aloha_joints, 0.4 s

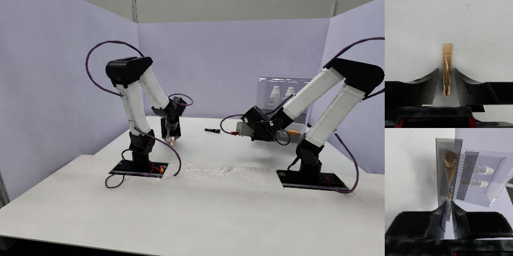R joints 68 66 15 2 68 -43, 219 -214 104, 95 -14 -27, 27 -2 96, 8. L joints -26 76 22 7 -34 -31, 286 261 19, 75 28 -61, 34 -94 -1, 41. Camera -674 9 403, 94 13 -32, 14 -99 0
[-0.448, 1.324, 0.377, 0.124, -0.600, -0.545, 0.48, 1.187, 1.158, 0.264, 0.035, 1.194, -0.755, 0.10]

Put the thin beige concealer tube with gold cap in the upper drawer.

[-0.450, 1.315, 0.380, 0.103, -0.596, -0.550, 0.00, 1.187, 1.158, 0.264, 0.035, 1.194, -0.755, 0.00]
